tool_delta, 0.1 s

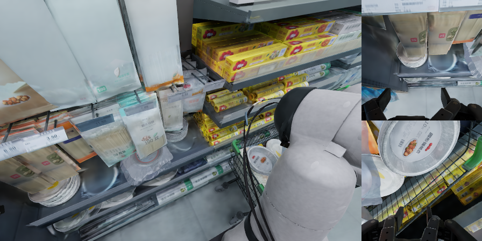R 552 686 447, -24 59 77, -88 -47 8, 44. L -514 449 80, -20 86 46, 92 0 39, 89. Camera 856, -1 74 68, 100 1 0

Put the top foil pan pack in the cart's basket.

R481519476500501500499 L500500500500500500501
